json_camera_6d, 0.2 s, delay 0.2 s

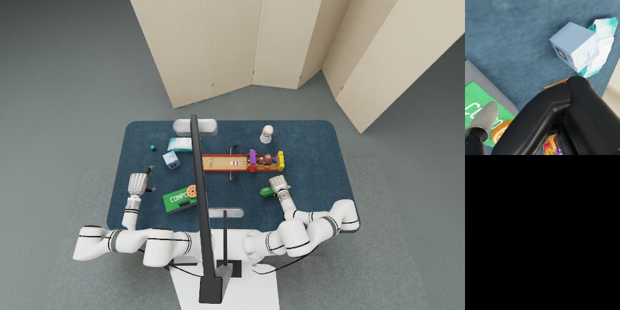R 238 202 1231, -23 53 82, -21 -85 49, 47, tips -20 91 125, -34 134 145, -32 80 87, -42 81 67, -56 83 55. L -418 127 1126, 39 -7 92, -1 -100 -7, 103, tips -1 69 141, 8 164 142, 18 80 84, 35 78 77, 50 82 63. Camera 1260, -2 -43 -90
{"right": {"position": [0.238, 0.202, 1.231], "rotation": [-0.951, 0.058, -0.303, -0.207, -0.848, 0.487], "gripper": 0.047, "thumb": [-0.020, 0.091, 0.125], "index": [-0.034, 0.134, 0.145], "middle": [-0.032, 0.080, 0.087], "ring": [-0.042, 0.081, 0.067], "little": [-0.056, 0.083, 0.055]}, "left": {"position": [-0.418, 0.127, 1.126], "rotation": [-0.920, -0.023, 0.392, -0.006, -0.997, -0.073], "gripper": 0.103, "thumb": [-0.001, 0.069, 0.141], "index": [0.008, 0.164, 0.142], "middle": [0.018, 0.080, 0.084], "ring": [0.035, 0.078, 0.077], "little": [0.050, 0.082, 0.063]}}

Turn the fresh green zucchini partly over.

{"right": {"position": [0.233, 0.206, 1.246], "rotation": [-0.975, -0.065, -0.214, -0.118, -0.664, 0.739], "gripper": 0.028, "thumb": [-0.020, 0.091, 0.125], "index": [-0.034, 0.134, 0.145], "middle": [-0.032, 0.080, 0.087], "ring": [-0.042, 0.081, 0.067], "little": [-0.056, 0.083, 0.055]}, "left": {"position": [-0.418, 0.127, 1.126], "rotation": [-0.920, -0.023, 0.392, -0.006, -0.997, -0.073], "gripper": 0.103, "thumb": [-0.001, 0.069, 0.141], "index": [0.008, 0.164, 0.142], "middle": [0.018, 0.080, 0.084], "ring": [0.035, 0.078, 0.077], "little": [0.050, 0.082, 0.063]}}
